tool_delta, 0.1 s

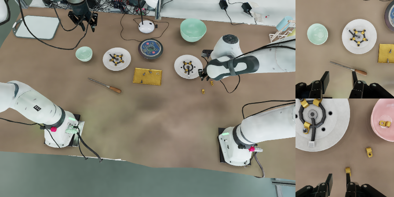R 378 924 542, 0 100 0, 100 0 -1, 30. L -302 660 684, -1 100 0, 100 1 -7, 46. Camera 1044, 1 92 40, 100 -1 0

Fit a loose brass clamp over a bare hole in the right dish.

R481513538500500491501 L500500500500500500499
